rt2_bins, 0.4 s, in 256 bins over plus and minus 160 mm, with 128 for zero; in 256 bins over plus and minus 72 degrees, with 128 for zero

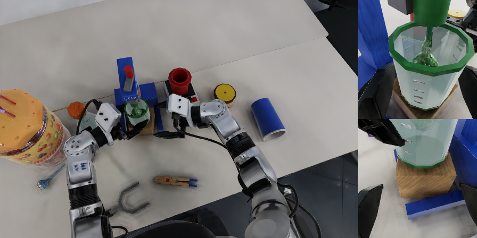R 363 -58 49, 35 85 -38, 92 -39 -2, 81. L 382 -7 91, 36 -90 -24, -93 -37 0, 60. Camera 90 -20 680, 37 -14 -92, -35 -94 0

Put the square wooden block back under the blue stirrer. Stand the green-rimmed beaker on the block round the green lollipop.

0 128 129 128 128 128 128 0 128 128 128 128 128 128 110
